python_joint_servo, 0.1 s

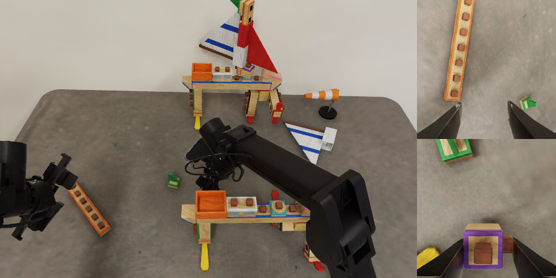R joints 35 132 112 -53 -5 -24, 414 2 42, 15 24 -96, 86 -52 0, 42. L joints 7 66 60 -52 7 -54, 292 313 183, 52 -6 -85, 72 -50 48, 45. Camera 6 11 716, 65 0 -76, 2 -100 1
right.servo_j([0.612, 2.297, 1.960, -0.933, -0.095, -0.416])
right.gripper.move(0.042)
left.servo_j([0.123, 1.145, 1.051, -0.901, 0.129, -0.950])
left.gripper.move(0.045)

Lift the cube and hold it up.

right.servo_j([0.564, 2.249, 1.967, -0.940, -0.167, -0.380])
right.gripper.move(0.000)
left.servo_j([0.101, 1.178, 1.066, -0.793, 0.188, -1.038])
